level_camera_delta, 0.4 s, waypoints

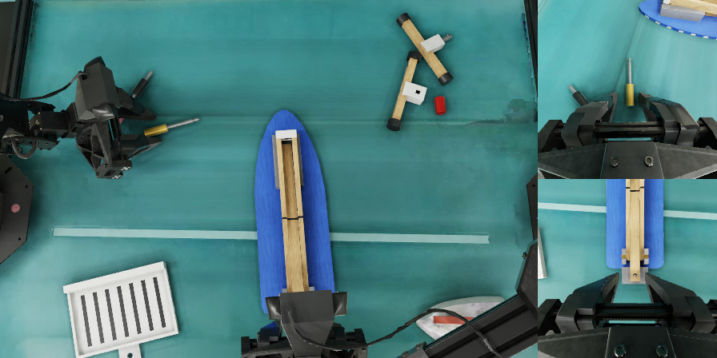R 30 754 8, -6 85 53, 100 3 7, 35. L -196 785 303, 72 67 21, 29 -1 -96, 33. Camera 799, -1 96 27, 100 1 0

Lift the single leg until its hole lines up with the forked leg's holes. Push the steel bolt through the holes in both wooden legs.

R505512503502500497496 L504499500501501500499
